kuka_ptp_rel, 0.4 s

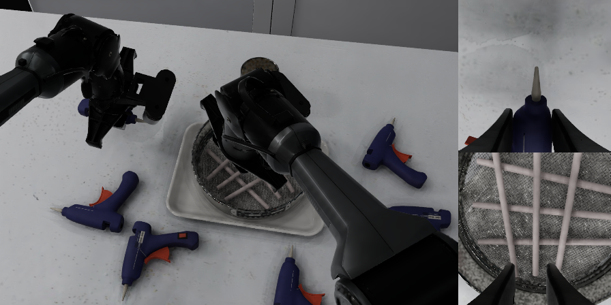R joints 38 129 -113 -3 62 80, 421 10 98, 27 10 -96, -61 -75 -25, 20. L joints -12 124 -100 6 56 73, 481 216 83, 27 5 -96, -96 11 -26, 30. Camera 4 -47 718, 56 10 -82, 17 -98 0

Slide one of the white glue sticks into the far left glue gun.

R: PTP_REL {A1 0.14, A2 0.20, A3 -0.38, A4 -0.48, A5 0.71, A6 0.24}
R: GRIP(20.2)
L: PTP_REL {A1 0.01, A2 -0.09, A3 0.16, A4 0.08, A5 -0.18, A6 0.00}
L: GRIP(0.0)
